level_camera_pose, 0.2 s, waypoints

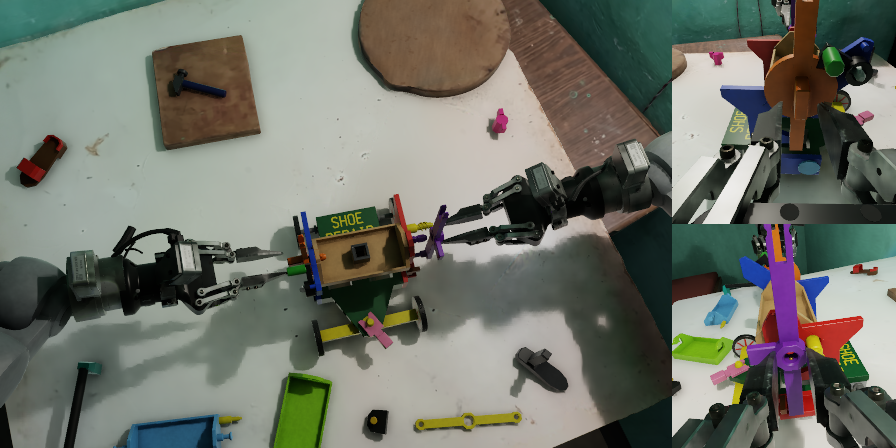R 148 774 264, -95 25 -20, -20 3 98, 23. L -77 771 218, 95 24 22, 22 0 -98, 26. Camera 922, 0 94 33, 100 0 0
R537694316405525480480503598023 L481693305595524522522500402026

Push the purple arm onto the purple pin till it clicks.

R537694316405525480481503598000 L482693305595524521522500402025
